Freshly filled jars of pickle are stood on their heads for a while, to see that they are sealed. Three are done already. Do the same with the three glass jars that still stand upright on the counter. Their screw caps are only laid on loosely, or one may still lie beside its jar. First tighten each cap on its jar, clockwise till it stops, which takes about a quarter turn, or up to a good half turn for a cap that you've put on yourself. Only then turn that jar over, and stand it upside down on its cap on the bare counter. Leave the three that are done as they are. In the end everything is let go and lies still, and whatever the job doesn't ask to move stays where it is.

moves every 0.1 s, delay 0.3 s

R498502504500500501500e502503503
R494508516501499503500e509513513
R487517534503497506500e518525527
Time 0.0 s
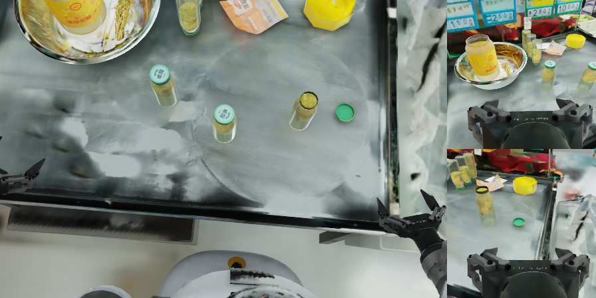C576 R602775294485558580598501518102e584736150 L401737312535560572589502455102e393704170

R479525549503494507500e526533541
R472531559502492507500e532537554
R469534566501491505500e535534563
R469537568500490502500e537528570
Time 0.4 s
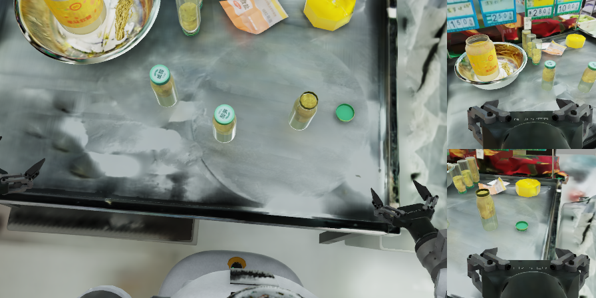C576 R597782306478555581597507522102e590743160 L401737312535560572589502455102e393704170

R473537565499490498500e537519573
R482536559497491495500e536510571
R492532552496493492500e532502565
R504527543497495491500e527496555
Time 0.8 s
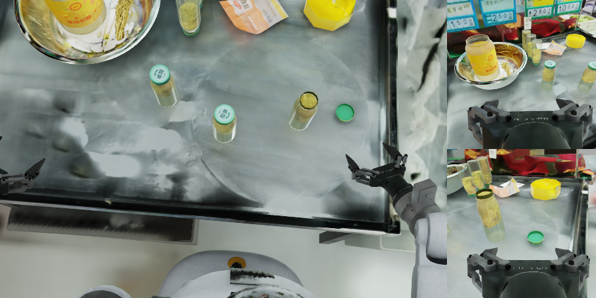C576 R586796332466553578594510534102e605754183 L401737312535560572589502455102e393704170

R508521531498496492500e521494541
R509513518498498495500e513495525
R505505508e505498511
R502501503
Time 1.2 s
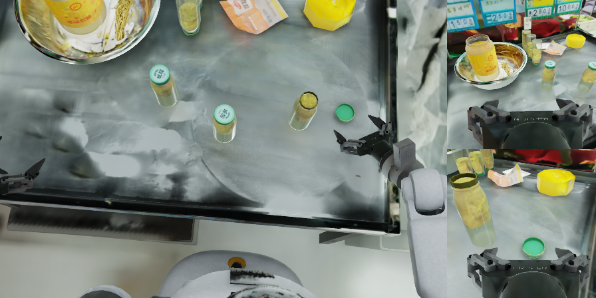C576 R586807349466560572591502541102e615755203 L401737312535560572589502455102e393704170

hold
hold
hold
R500502502500500499467
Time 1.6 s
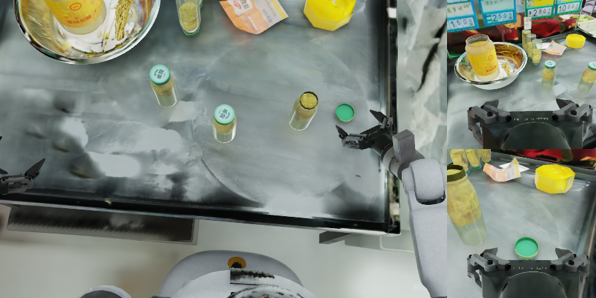C576 R587808351467561571591501542102e618754208 L401737312535560572589502455102e393704170

R499504504500500499467
R498504505500500500475
R497504505500500501492
R498504505e504497505
R497504505e505496506
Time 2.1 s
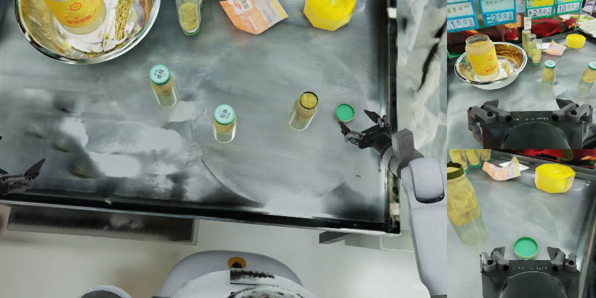C576 R587809352467562571591500542070e618754209 L401737312535560572589502455102e393704170

R499504504
R499504504
R499505504
R498505505
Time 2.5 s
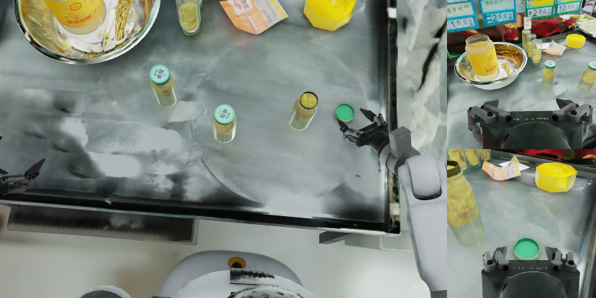C576 R586810354466562571591501542070e619754211 L401737312535560572589502455102e393704170

R497505505
R498504505e504497505
R498504504e505496505
R499505503
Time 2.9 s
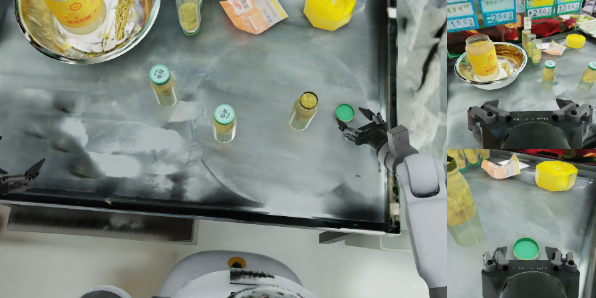C576 R586812355467562571591501542070e619754213 L401737312535560572589502455102e393704170

R500505503
R500506502
R499505501
R499505500
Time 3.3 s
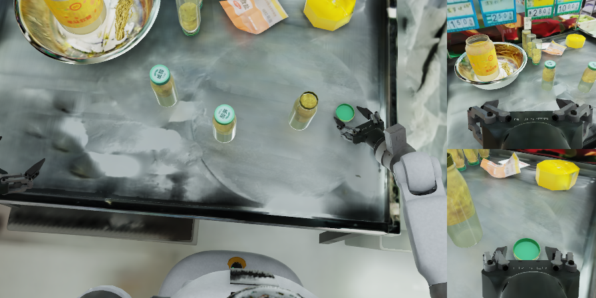C576 R585814356467562571591501542070e619754214 L401737312535560572589502455102e393704170

R499505500e504497502
R499505500e505496502
R501505500
R502505501
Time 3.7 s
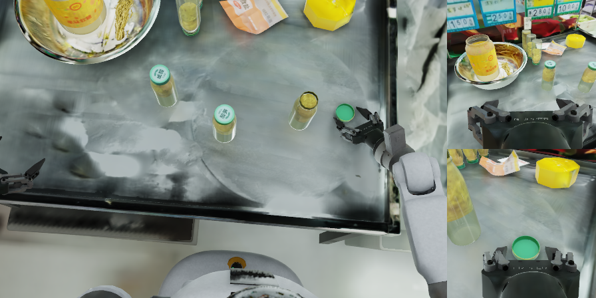C576 R585816357466561571591501542070e619754215 L401737312535560572589502455102e393704170

R501504501
R500506500
R499508499
R499509498
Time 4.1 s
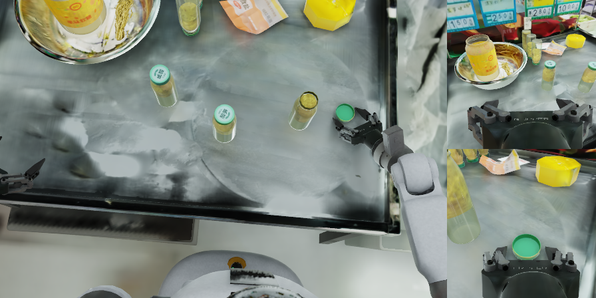C576 R585818357467561572591501542070e620753215 L401737312535560572589502455102e393704170

R500500500500500500500
R500500500
hold
hold
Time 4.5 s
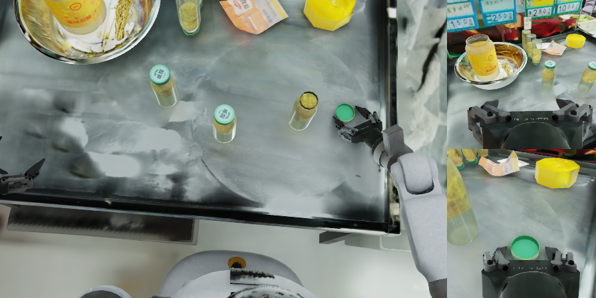C576 R585818358466560572591500542070e620753216 L401737312535560572589502455102e393704170

R500500499
R500498499
R500498500500500500460
R500499500501500500460
R500499500500500500460
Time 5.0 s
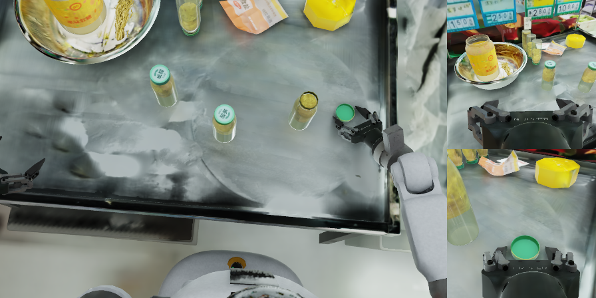C576 R585818358466561572591501542070e620753216 L401737312535560572589502455102e393704170

R500500499500500500460
R501500500500500500460
R501500500500500500460
hold
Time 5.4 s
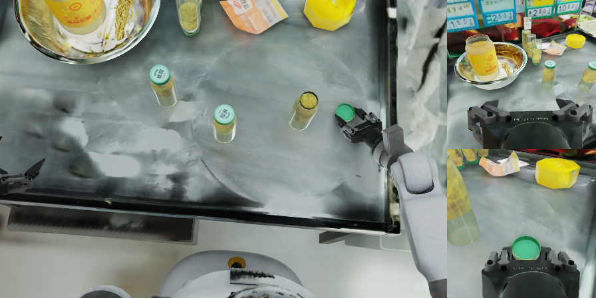C576 R585817358466561572591501542050e620753216 L401737312535560572589502455102e393704170

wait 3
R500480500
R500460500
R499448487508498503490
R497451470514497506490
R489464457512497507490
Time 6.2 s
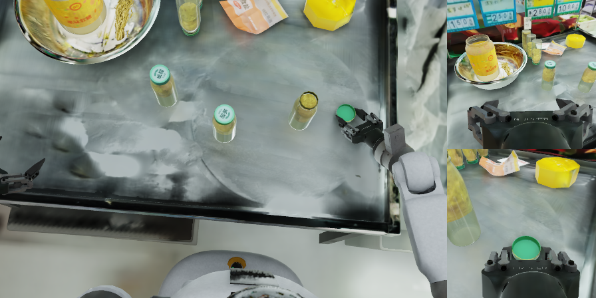C576 R585811357466562571591501542050e621751212 L401737312535560572589502455102e393704170

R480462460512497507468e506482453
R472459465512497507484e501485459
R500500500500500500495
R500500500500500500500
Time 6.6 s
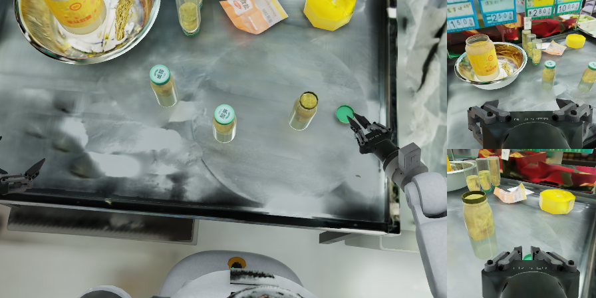C576 R581792345459543581589501545005e624746199 L401737312535560572589502455102e393704170

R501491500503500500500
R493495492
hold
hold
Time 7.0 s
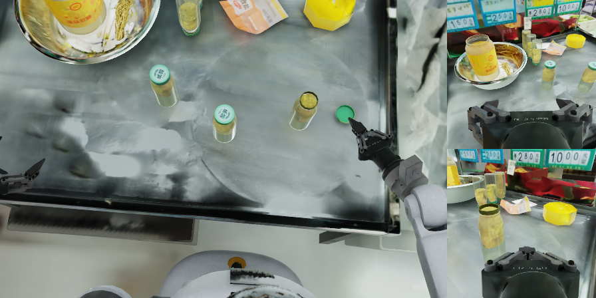C576 R578789342457539581589500546000e625744194 L401737312535560572589502455102e393704170

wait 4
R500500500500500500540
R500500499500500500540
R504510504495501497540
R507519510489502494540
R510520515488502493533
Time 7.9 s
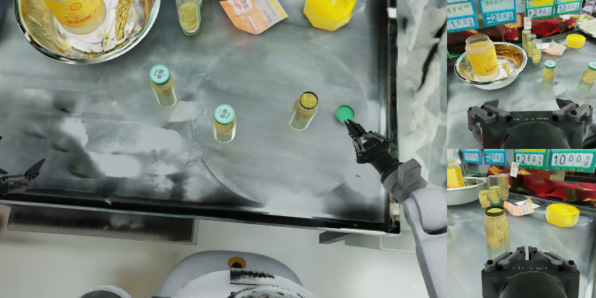C576 R578788342457539581589500546027e625744194 L401737312535560572589502455102e393704170

R510519516489501493521
R507512510493501495508
R506510509494501496500
R506514508492501496500e509494522
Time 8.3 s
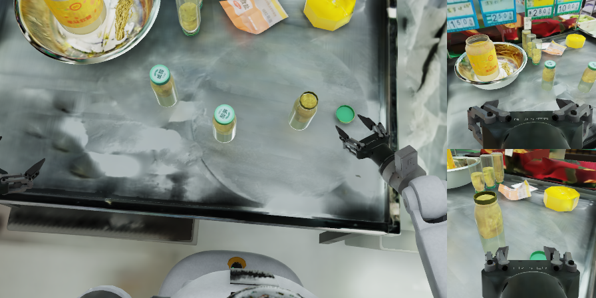C576 R582798345463556574590501544071e627744201 L401737312535560572589502455102e393704170

R507512510493501496500e510492524
R506508507496501496500
R503507506496501498500
R502507505496500498500e507493515
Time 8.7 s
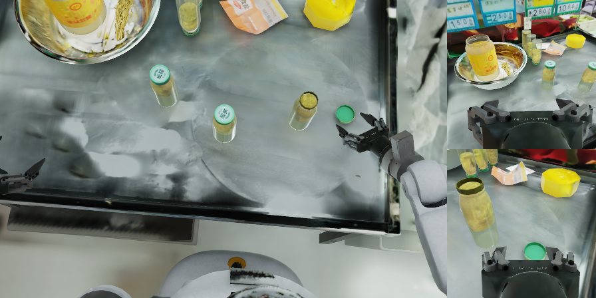C576 R584802348467565568590501543072e629744208 L401737312535560572589502455102e393704170

R502506506497500498500e509490516
R505506504497500497500
R504506504497501498500
R503505505497501498500
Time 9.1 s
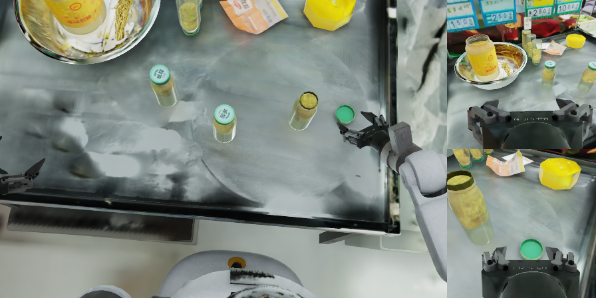C576 R585805349469570565590501543072e631742214 L401737312535560572589502455102e393704170

R502505505497501498500e508490515
R500503504e511486514
R503501502
R502501501
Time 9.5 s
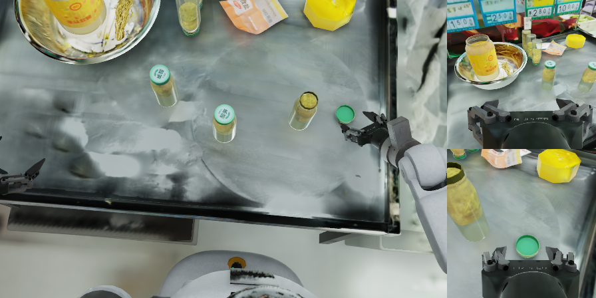C576 R585807350471573561591501541072e633740217 L401737312535560572589502455102e393704170

hold
R501499502
R501499502
hold
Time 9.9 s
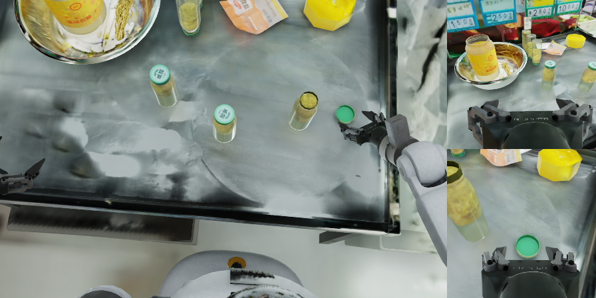C576 R586808351472574561591500542072e635738220 L401737312535560572589502455102e393704170

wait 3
R499502502
R499504503
R498505504e504494509
R497505503e506491510
R500505503
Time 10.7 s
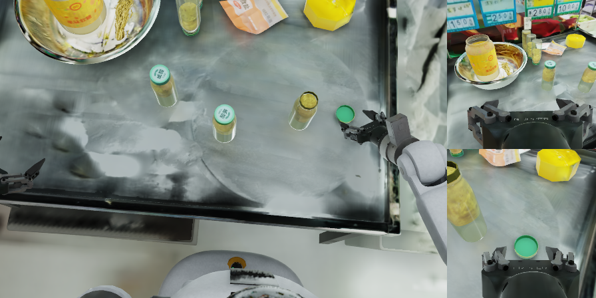C576 R587808351473574561591500541072e635737221 L401737312535560572589502455102e393704170

R499505504
R498505504
R496505503e504493510
R496505503e505490511
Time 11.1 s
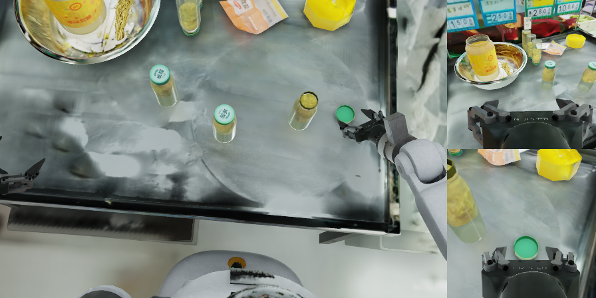C576 R587810353473574561591499541072e637735223 L401737312535560572589502455102e393704170

R500506503
R500506503
R498506503
R496505503e502496509
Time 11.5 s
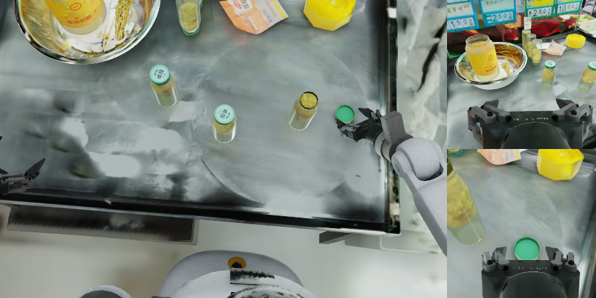C576 R586812354472574561591500541072e637734226 L401737312535560572589502455102e393704170

R496505503e503493510
R499506503
R500505502
R498505501
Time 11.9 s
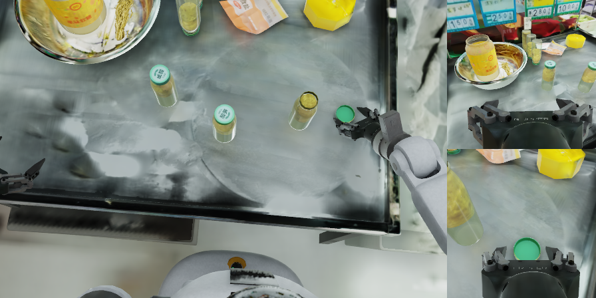C576 R584814356472574561591500542072e637733228 L401737312535560572589502455102e393704170

R497506501
R497505500e502494507
R497505500e503493508
R501506500
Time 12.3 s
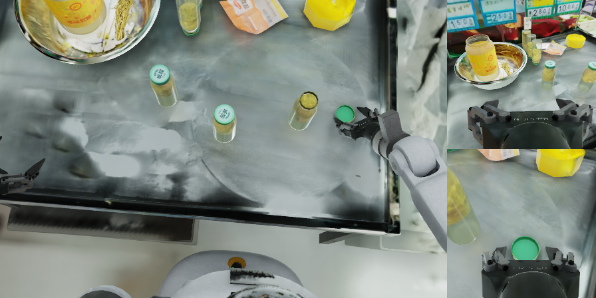C576 R585816356473574561591499541072e638732230 L401737312535560572589502455102e393704170

R501505500
R499506499
R498507499
R500500500
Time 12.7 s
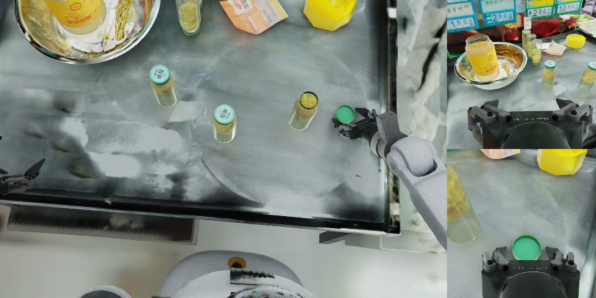C576 R585818356472574562591500541072e638731231 L401737312535560572589502455102e393704170

R500500500500500500500
hold
hold
R499500498
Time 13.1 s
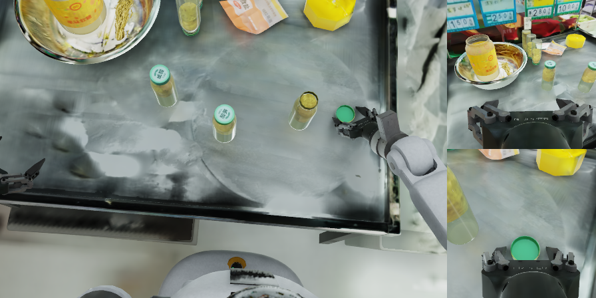C576 R585818357472573562591500541072e638732232 L401737312535560572589502455102e393704170

R499498499
R499498499500500500460
R499499500500500500460
R499500500500500500460
